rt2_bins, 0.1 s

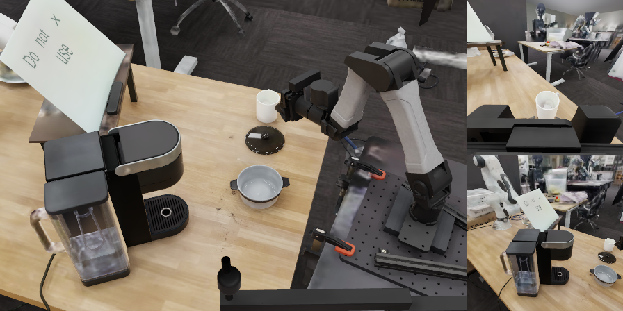R 464 -216 108, 88 -42 -22, -42 -91 4, 39. Camera 79 785 1050, 33 -59 -74, -87 -48 0

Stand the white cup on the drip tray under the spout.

0 129 124 123 128 129 126 118
